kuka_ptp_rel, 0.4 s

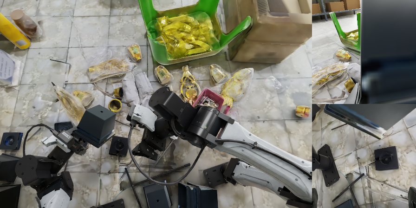R joints 40 81 72 -43 -34 0, 214 34 233, 2 75 -66, 80 -41 -44, 95. L joints 13 74 21 47 65 8, 317 188 201, 62 -78 -4, -78 -62 -6, 6. Camera 148 1 765, 28 -9 -96, -30 -95 0

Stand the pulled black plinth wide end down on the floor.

R: PTP_REL {A1 -6.23, A2 9.54, A3 13.70, A4 -5.13, A5 -5.68, A6 5.00}
R: GRIP(96.2)
L: GRIP(0.0)
